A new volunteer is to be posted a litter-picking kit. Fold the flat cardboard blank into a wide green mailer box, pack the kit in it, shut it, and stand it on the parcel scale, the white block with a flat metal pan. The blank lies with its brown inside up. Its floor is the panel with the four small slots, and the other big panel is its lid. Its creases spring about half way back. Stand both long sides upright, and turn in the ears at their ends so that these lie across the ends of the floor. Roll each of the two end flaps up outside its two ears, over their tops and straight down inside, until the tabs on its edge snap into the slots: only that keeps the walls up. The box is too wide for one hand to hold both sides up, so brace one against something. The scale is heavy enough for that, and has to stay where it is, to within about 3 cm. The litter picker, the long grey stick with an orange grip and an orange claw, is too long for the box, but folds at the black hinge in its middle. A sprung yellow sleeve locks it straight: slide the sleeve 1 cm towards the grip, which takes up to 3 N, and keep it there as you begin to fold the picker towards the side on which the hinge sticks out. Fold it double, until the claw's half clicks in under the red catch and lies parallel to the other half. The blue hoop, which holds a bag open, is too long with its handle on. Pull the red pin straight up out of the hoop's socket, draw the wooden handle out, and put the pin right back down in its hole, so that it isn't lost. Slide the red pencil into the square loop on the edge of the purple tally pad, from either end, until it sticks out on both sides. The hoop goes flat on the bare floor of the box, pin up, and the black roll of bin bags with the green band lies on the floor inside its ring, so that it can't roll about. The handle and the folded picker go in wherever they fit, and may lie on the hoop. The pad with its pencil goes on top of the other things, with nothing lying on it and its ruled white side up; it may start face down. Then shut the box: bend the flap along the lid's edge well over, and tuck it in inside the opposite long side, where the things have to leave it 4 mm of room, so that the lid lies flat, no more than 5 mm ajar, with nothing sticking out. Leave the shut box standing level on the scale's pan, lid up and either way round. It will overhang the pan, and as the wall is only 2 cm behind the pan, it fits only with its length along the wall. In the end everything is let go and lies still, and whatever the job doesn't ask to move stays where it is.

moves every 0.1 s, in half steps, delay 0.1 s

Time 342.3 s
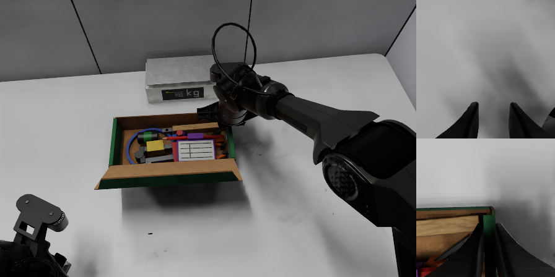C557 R512659364496593537600502507009 L436654282510598520590499457024

R524496442
R523496438498494498492
R523496436498494498492
R523496436498494498492
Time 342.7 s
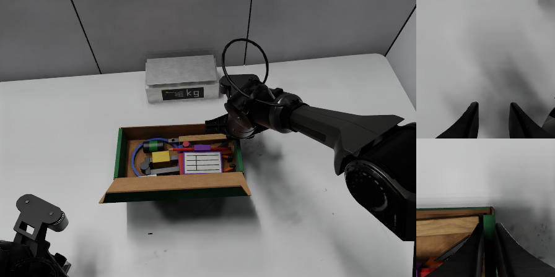C557 R516659357496593537600502506009 L436654282510598520590499457024

R523496438
R523496438
R523496438
R515500457
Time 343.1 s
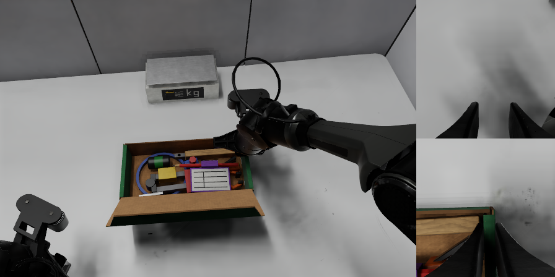C557 R521659346495593537600502508009 L436654282510598520590499457024

R509504477
R503504490
R503502490
R503504490
